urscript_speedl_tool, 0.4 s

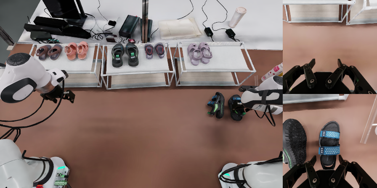R 649 959 365, 0 100 -2, 100 0 -4, 85. L -422 760 342, 0 100 0, 100 0 1, 83. Camera 1012, 0 89 46, 100 0 0

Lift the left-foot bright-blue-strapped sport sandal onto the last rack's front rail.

speedl(in_tool([-0.002, 0.002, 0.004, 0.00, -0.01, 0.08]), a=5) # right
rq_move(13) # right
speedl(in_tool([0.000, 0.000, 0.000, 0.00, 0.00, 0.00]), a=5) # left
rq_move(5) # left
